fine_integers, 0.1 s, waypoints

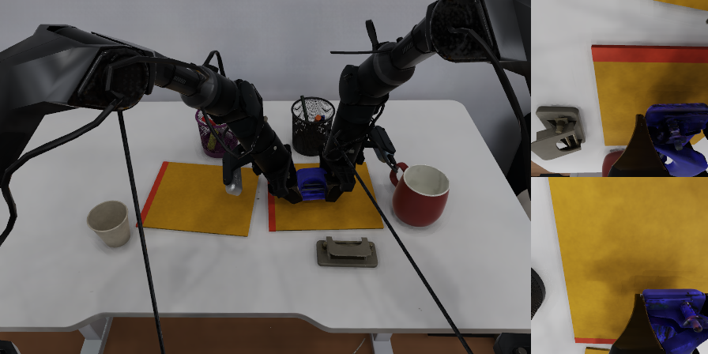R 395 -128 42, -1 16 -99, -100 -9 0, 52. L 390 -56 48, 5 -44 -89, 100 10 0, 52. Camera -128 -15 603, 70 1 -71, 0 -100 -1
39549,-12813,4239,-22392,20419,1765,5227,38974,-5634,4761,18561,20461,-4332,5185

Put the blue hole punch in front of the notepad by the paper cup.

39384,-12688,5106,-22395,20413,1713,1162,38830,-5667,5298,18525,20537,-4487,1180
